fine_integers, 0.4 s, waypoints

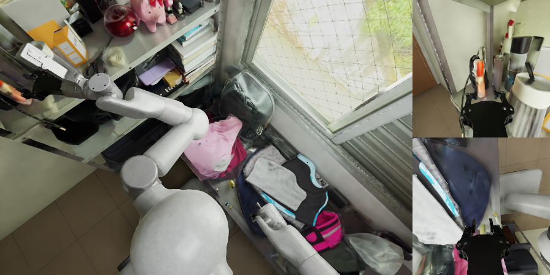R 269 -166 172, 0 0 -100, -99 12 0, 36. L -71 628 683, -67 74 -6, 74 67 -2, 39. Camera 119 25 1201, 20 24 -95, 76 -65 0
26914,-16551,17244,-20780,23526,-67,3592,-7146,62788,68306,-6842,-15223,-6207,3899

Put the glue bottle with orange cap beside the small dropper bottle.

26925,-16549,17254,-20776,23536,-64,3648,-13426,67180,65885,-6612,-16483,-5522,4064
